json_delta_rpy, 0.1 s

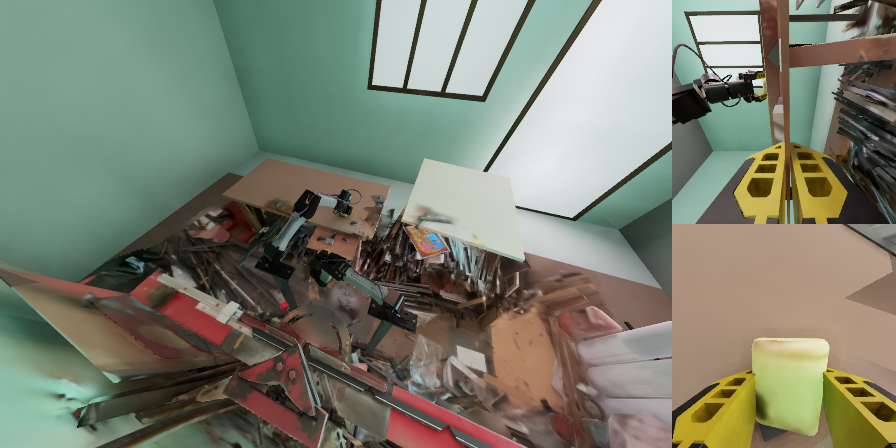R -603 -135 -43, -64 3 -77, 6 100 -1, 53. L -278 -140 -121, -100 -1 0, 0 2 -100, 2. Camera 355 182 920, -62 -25 -74, -38 93 0

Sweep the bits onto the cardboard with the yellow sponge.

{"right": {"position": {"x": 8.9, "y": -2.5, "z": 0.2}, "rotation": {"roll": -0.2, "pitch": -1.1, "yaw": -0.3}, "grip": 0.45}, "left": {"grip": 0.00}}
